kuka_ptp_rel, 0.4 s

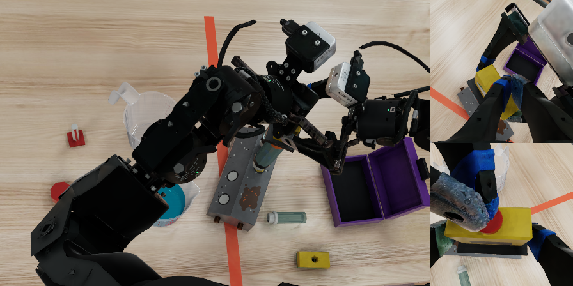R joints 37 54 -58 94 53 30 -21, 313 -58 205, 32 75 -58, 91 -41 -2, 66. L joints -37 -22 43 102 -58 -2 61, 310 -65 262, 30 -74 -59, -81 -53 24, 0. Camera 1 202 865, 37 -20 -91, -8 -98 18

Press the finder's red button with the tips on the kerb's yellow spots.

R: PTP_REL {A1 -0.22, A2 -0.09, A3 -0.01, A4 -0.01, A5 -0.12, A6 0.20, A7 0.64}
R: GRIP(25.2)
